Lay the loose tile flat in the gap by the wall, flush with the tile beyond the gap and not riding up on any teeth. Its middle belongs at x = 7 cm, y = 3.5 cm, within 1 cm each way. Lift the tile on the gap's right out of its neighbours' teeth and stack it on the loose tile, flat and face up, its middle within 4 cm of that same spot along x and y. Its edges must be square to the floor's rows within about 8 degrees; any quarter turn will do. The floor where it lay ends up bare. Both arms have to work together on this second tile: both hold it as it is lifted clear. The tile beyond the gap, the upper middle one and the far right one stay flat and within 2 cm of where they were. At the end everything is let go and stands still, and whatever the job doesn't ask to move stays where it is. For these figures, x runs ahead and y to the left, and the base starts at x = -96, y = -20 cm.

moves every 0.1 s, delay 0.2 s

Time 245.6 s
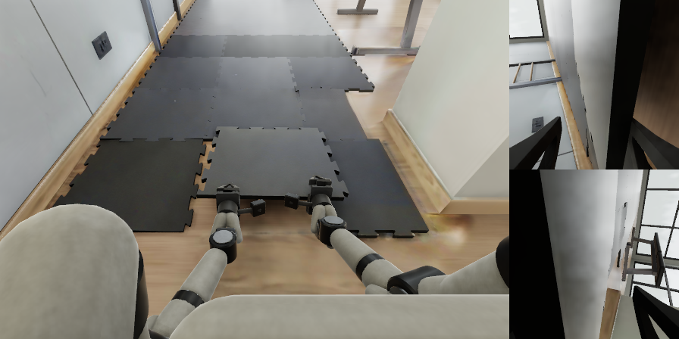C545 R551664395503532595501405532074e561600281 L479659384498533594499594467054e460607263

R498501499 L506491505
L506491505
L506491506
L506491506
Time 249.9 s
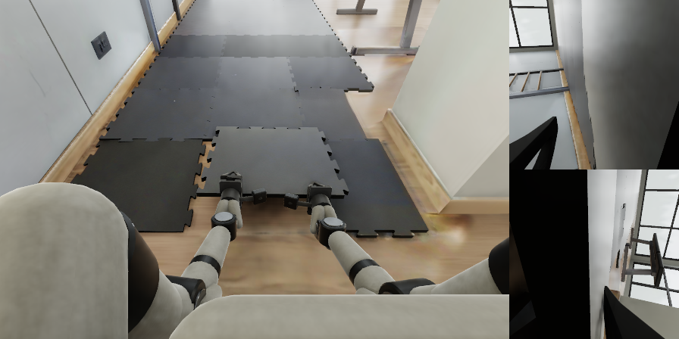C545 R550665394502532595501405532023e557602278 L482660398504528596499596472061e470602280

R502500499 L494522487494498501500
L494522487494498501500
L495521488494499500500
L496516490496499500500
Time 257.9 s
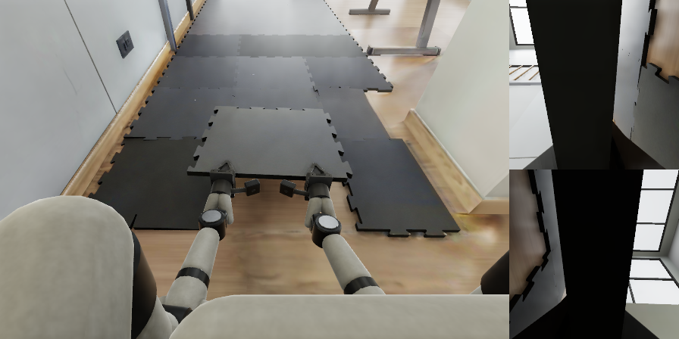C545 R546640393506505600500400505018e554608267 L478640397508505600500600495017e466606271

B497520502
B497520502
B498520502
B498519502
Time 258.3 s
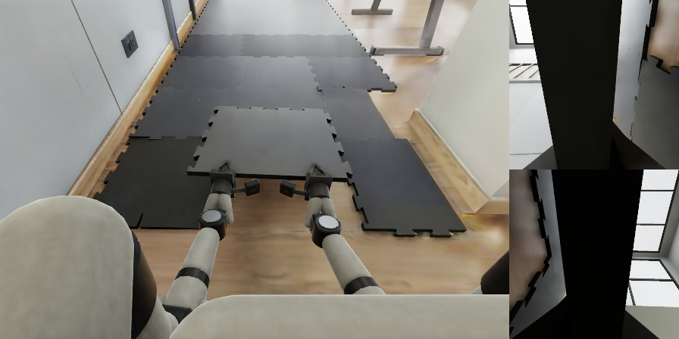C545 R546640393506505600500400505018e554608267 L478640397508505600500600495017e466606271

B498519501
B498519501
B497519502
B497519502
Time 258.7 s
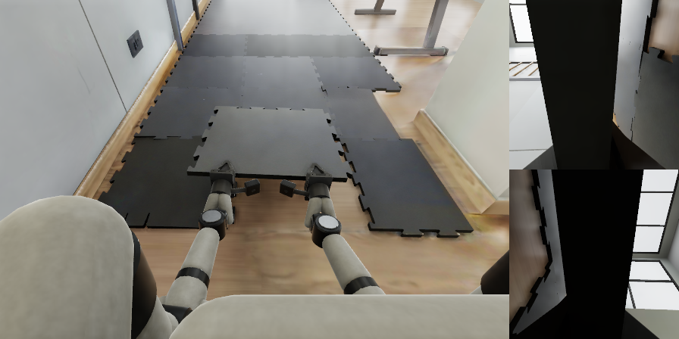C545 R546640393506505600500400505019e554608267 L478640397508505600500600495017e466606271

B497520502
B497520501
B498520501
B498520502
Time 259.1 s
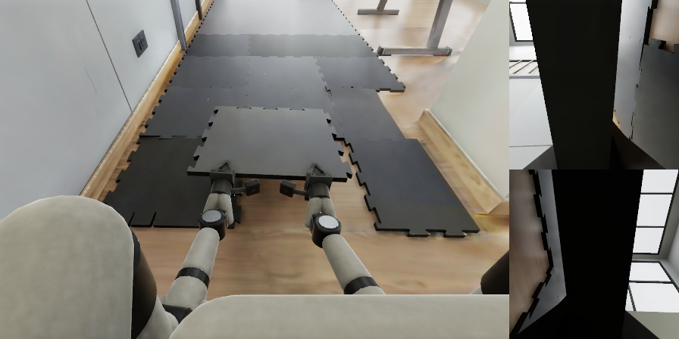C545 R546640393506505600500400505019e554608267 L478640397508505600500600495017e466606271

B498519502
B497519502
B497519501
B497519501
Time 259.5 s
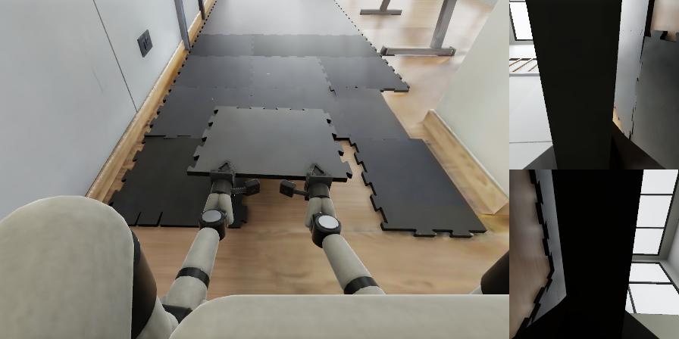C545 R546640393506505600500400505019e554608267 L478640397508505600500600495017e466606271

B497520501
B498520502
B498520502
B498520502
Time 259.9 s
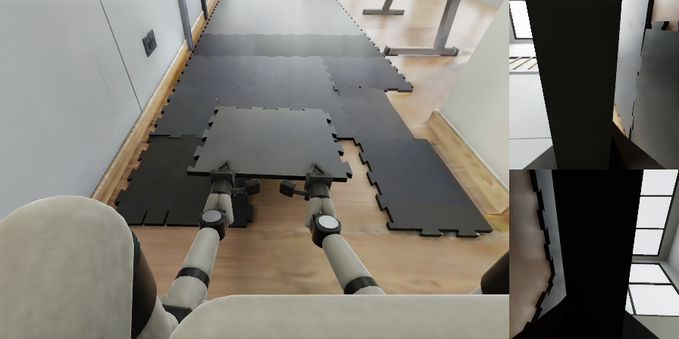C545 R546640393506505600500400505019e554608267 L478640397508505600500600495017e466606271

B497519502
B497519501
B497519501
B497519501
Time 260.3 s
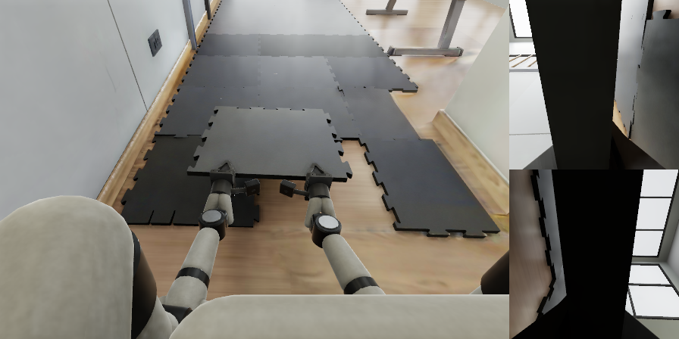C545 R546640393506505600500400505019e554608267 L478640397508505600500600495017e466606271

B498520501
B498520502
B498520502
B498520502
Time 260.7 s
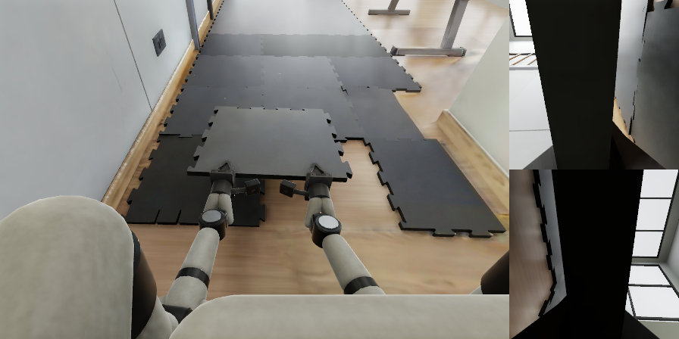C545 R546640393506505600500400505019e554608267 L478640397508505600500600495018e466606271

B497519502
B497519502
B497519501
B497519501
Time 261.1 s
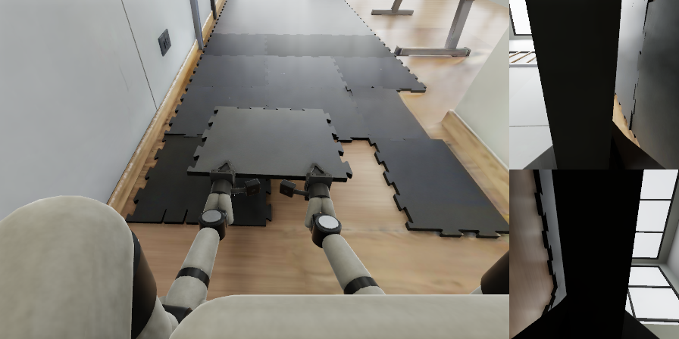C545 R546640393506505600500400505019e554608267 L478640397508505600500600495018e466606271

B498520502
B498520502
B498520502
B497520502
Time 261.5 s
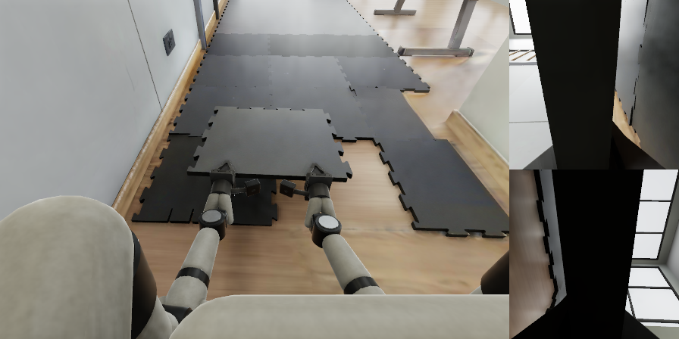C545 R546640393506505600500400505019e554608267 L478640397508505600500600495018e466606271

B497519501
B497519501
B497519502
B498519502
